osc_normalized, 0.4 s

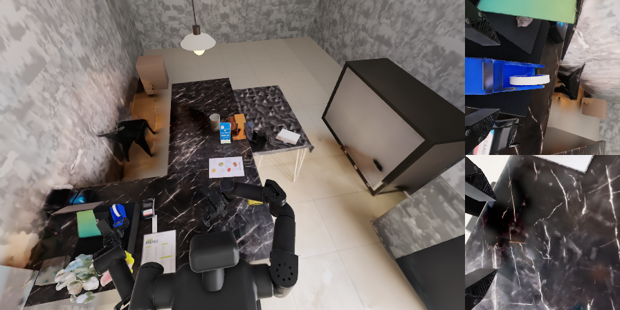R 366 14 233, -9 5 -99, 51 -86 -9, 95. L 429 632 178, 76 34 -56, 41 -91 1, 92. Camera -84 -60 1397, 63 -4 -78, -8 -100 -1

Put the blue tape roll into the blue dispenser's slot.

[0.000, 0.000, 0.000, 0.000, 0.000, 0.000, -0.85, -0.088, -0.042, 0.159, 0.000, 0.000, 0.000, -0.78]
